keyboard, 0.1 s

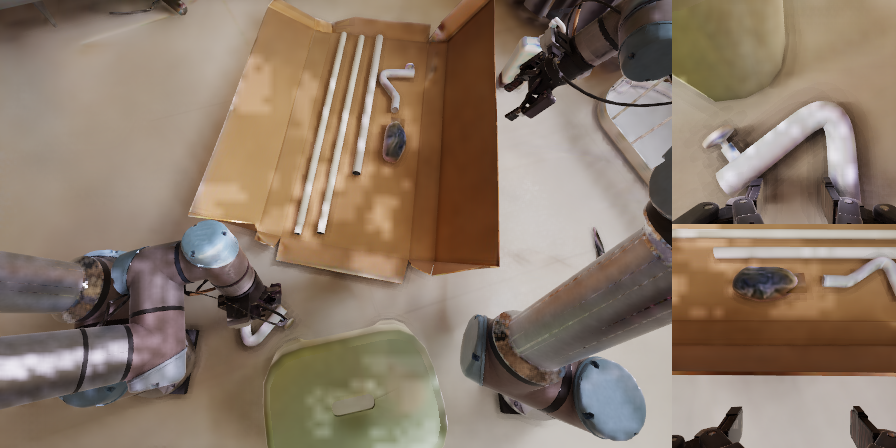R 420 595 543, -41 91 7, 17 1 98, 86. L -199 739 57, 5 96 -26, -98 0 -20, 50. Camera 756, -2 94 35, 100 2 0

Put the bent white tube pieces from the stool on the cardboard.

L> r5 x1
